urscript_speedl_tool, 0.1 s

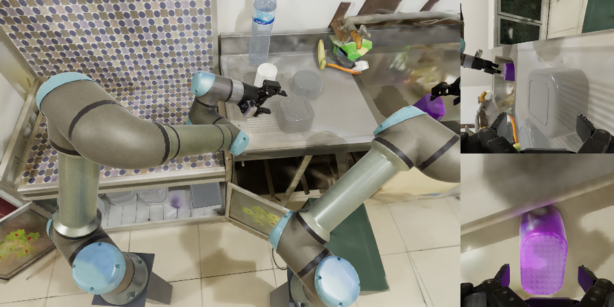R 896 789 773, 7 96 26, -98 1 21, 87. L 185 702 664, 86 47 21, -46 88 -11, 88. Camera 984, 2 84 54, 100 -2 0

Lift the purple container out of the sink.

speedl(in_tool([0.000, 0.000, 0.000, 0.00, 0.00, 0.00]), a=5) # right
rq_move(1) # right
speedl(in_tool([-0.006, -0.055, -0.059, 0.00, 0.00, 0.00]), a=5) # left
rq_move(0) # left
